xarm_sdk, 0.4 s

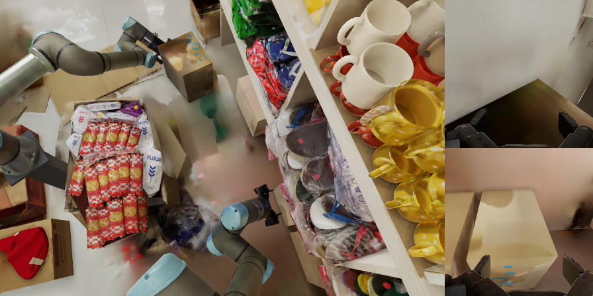R 669 -263 -62, 60 -14 -78, 35 93 11, 88. L 825 683 -333, 44 -60 -67, 78 -11 62, 88. Camera 412 -260 1087, 19 25 -95, 78 -62 0
right.set_servo_cartesian([669.5, -263.3, -62.3, 172.4, 37.6, 154.6])
right.set_gripper_position(850)
left.set_servo_cartesian([825.1, 682.7, -332.7, 137.3, 24.9, 60.4])
left.set_gripper_position(850)

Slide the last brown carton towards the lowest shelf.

right.set_servo_cartesian([669.6, -263.3, -62.2, 172.4, 37.6, 154.5])
left.set_servo_cartesian([823.7, 670.6, -333.5, 137.2, 24.9, 60.3])
